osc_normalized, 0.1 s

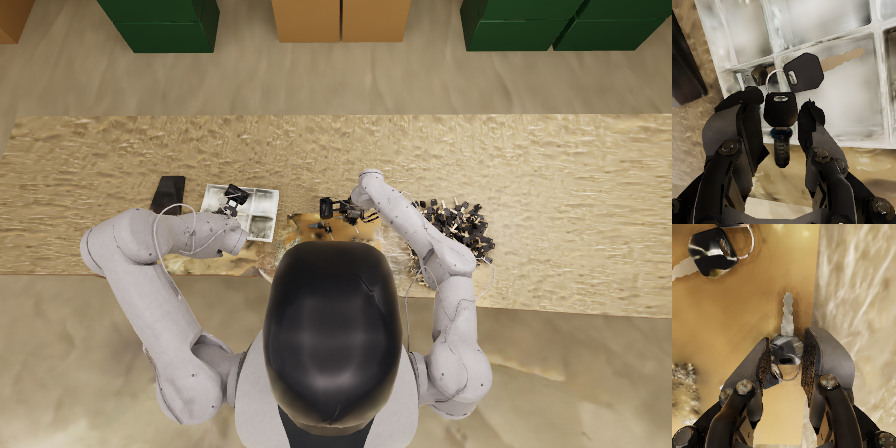R 493 -46 12, -1 30 -95, 100 3 0, 23. L 458 361 91, 51 30 -80, -30 -81 -50, 24. Camera 68 -20 1160, 33 1 -94, 0 -100 -1

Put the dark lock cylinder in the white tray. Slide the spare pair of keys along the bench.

[0.001, 0.004, 0.001, 0.000, 0.000, 0.000, 0.70, 0.000, 0.000, 0.000, 0.000, 0.000, 0.000, 1.00]
